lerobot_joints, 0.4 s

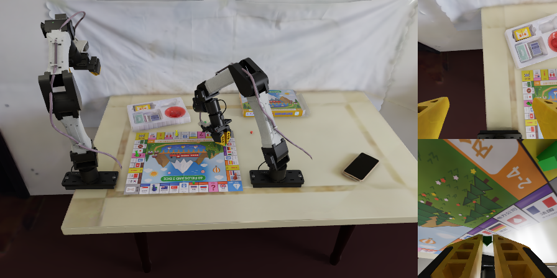R joints 43 120 80 -75 1 0, 204 -160 33, -30 -28 -91, 68 -73 0, 10. L joints 12 76 99 -85 7 12, 270 389 329, 48 -1 -87, -3 -100 0, 94. Camera -917 -80 923, 79 -1 -61, -1 -100 0
{"right_j1.pos": 42.9, "right_j2.pos": 119.8, "right_j3.pos": 80.0, "right_j4.pos": -74.9, "right_j5.pos": 0.6, "right_j6.pos": 0.5, "right_grip.pos": 11, "left_j1.pos": 12.3, "left_j2.pos": 75.6, "left_j3.pos": 98.6, "left_j4.pos": -84.7, "left_j5.pos": 7.2, "left_j6.pos": 12.3, "left_grip.pos": 100}

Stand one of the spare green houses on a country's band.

{"right_j1.pos": 43.1, "right_j2.pos": 120.3, "right_j3.pos": 79.4, "right_j4.pos": -73.8, "right_j5.pos": 0.6, "right_j6.pos": 0.4, "right_grip.pos": 4, "left_j1.pos": 12.3, "left_j2.pos": 75.6, "left_j3.pos": 98.6, "left_j4.pos": -84.7, "left_j5.pos": 7.2, "left_j6.pos": 12.3, "left_grip.pos": 100}
